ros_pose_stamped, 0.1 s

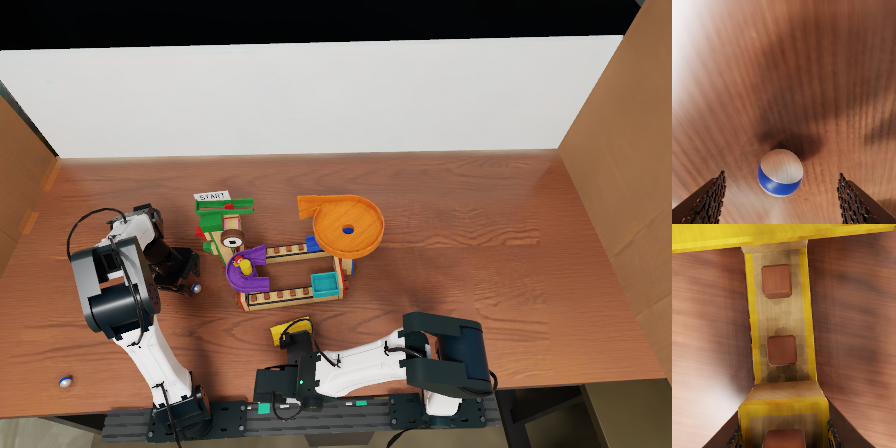R 88 31 35, 41 11 -90, 27 -96 0, 31. L 315 312 36, -5 -24 -97, 97 -25 1, 56. Camera -150 -30 964, 56 -2 -83, -4 -100 0
right_pose: {position: {x: 0.0877, y: 0.0309, z: 0.0346}, orientation: {x: -0.967, y: -0.135, z: -0.216, w: 0.029}}
right_gripper: {position: 0.0311}
left_pose: {position: {x: 0.3153, y: 0.3121, z: 0.0356}, orientation: {x: 0.785, y: 0.608, z: -0.091, w: 0.080}}
left_gripper: {position: 0.0563}

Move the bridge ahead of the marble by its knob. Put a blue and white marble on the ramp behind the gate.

right_pose: {position: {x: 0.0876, y: 0.0307, z: 0.0344}, orientation: {x: -0.967, y: -0.135, z: -0.216, w: 0.029}}
right_gripper: {position: 0.0000}
left_pose: {position: {x: 0.3126, y: 0.3092, z: 0.0257}, orientation: {x: 0.783, y: 0.611, z: -0.096, w: 0.072}}
left_gripper: {position: 0.0558}
